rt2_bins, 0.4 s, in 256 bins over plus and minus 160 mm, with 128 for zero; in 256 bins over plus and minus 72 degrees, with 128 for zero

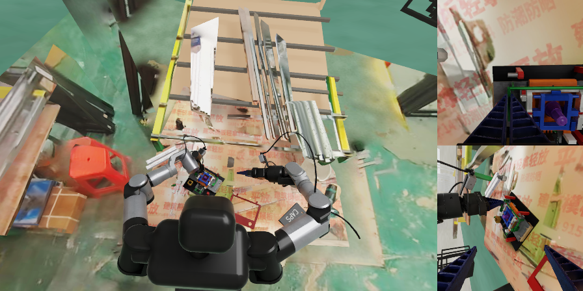R 397 -183 181, 20 83 -52, 16 -56 -82, 103. L 457 83 58, 23 -12 -96, -47 -88 0, 7. Camera 10 -49 1379, 42 1 -91, 5 -100 1

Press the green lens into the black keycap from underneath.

0 128 128 128 128 128 128 1 127 128 132 128 128 128 213
